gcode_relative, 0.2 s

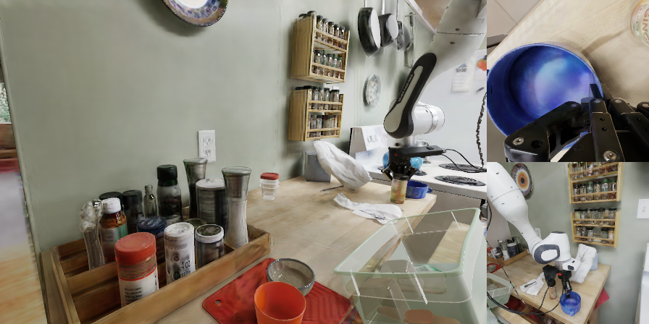R 321 -280 31, -6 -8 -100, 65 76 -10, 4. Camera 51 773 310, 74 -65 -19, -66 -75 1

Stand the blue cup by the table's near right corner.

G91 G1 X0.0 Y0.0 Z0.0 A0.0 B0.0 C0.0 S0.0
